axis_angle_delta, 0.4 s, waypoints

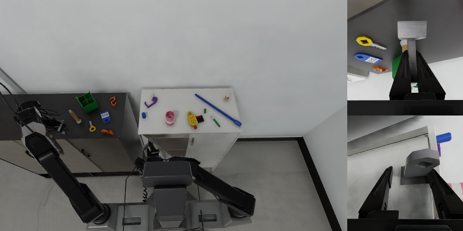R 319 110 -37, 90 37 -23, 33 -26 91, 54. L 404 545 85, 39 -9 -92, 39 92 7, 9. Camera -81 -7 958, 52 -3 -86, -4 -100 1

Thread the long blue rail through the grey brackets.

right position: -2.8 -2.9 4.3; rotation: -0.80 0.47 0.37 2.0; gripper: 5.5
left position: -2.2 -6.1 -0.1; rotation: 0.35 0.13 -0.93 17.6; gripper: 0.0
